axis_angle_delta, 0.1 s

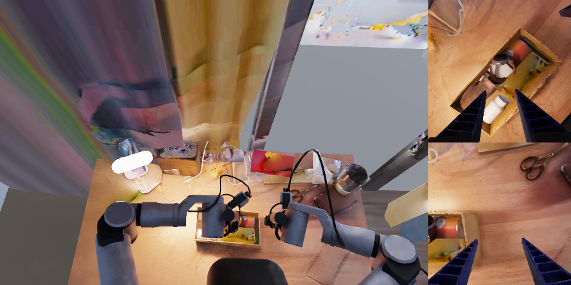R 355 -210 132, 31 -3 -95, -7 -100 0, 69. L 358 -13 154, 24 -24 -94, -76 -65 -2, 47. Camera 72 35 1328, 46 1 -89, 3 -100 0

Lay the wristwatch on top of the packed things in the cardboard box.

right position: 0.0 0.0 0.0; rotation: 0.74 0.03 -0.67 0.1; gripper: 7.0
left position: 0.2 -0.4 -1.3; rotation: -0.47 -0.87 -0.15 3.6; gripper: 4.6
